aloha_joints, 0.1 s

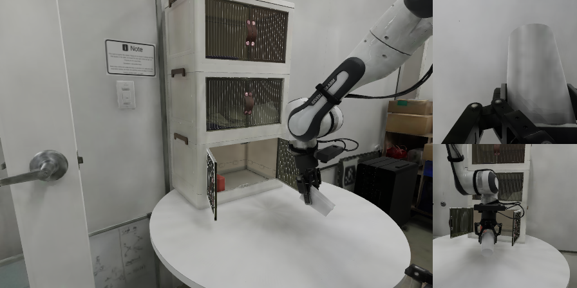R joints -42 38 25 -108 -30 127 -12, 530 -205 102, -24 -8 -97, -23 97 -2, 63. Camera 46 500 486, 82 -53 -23, -54 -84 0
[-0.738, 0.663, 0.442, -1.887, -0.524, 2.218, -0.205, 0.73]

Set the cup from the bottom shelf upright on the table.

[-0.943, 0.508, 0.523, -2.162, -0.445, 2.550, -0.309, 0.27]
